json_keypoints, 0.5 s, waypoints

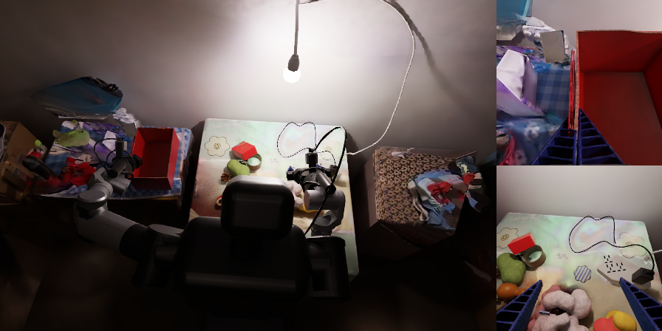R 440 -214 257, 81 14 -57, 16 -99 -2, 103. L 517 549 125, 81 8 -58, 9 -100 -1, 4. Camera -168 -14 1337, 48 2 -88, 7 -100 1
{"right": {"points": [343.1, -231.2, 325.2, 430.6, -153.4, 258.1, 450.4, -275.2, 256.2]}, "left": {"points": [419.6, 539.6, 195.1, 517.9, 536.8, 125.3, 515.8, 560.6, 125.4]}}

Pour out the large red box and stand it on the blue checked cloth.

{"left": {"points": [420.2, 541.4, 180.9, 518.6, 540.6, 111.6, 516.8, 560.5, 111.6]}}
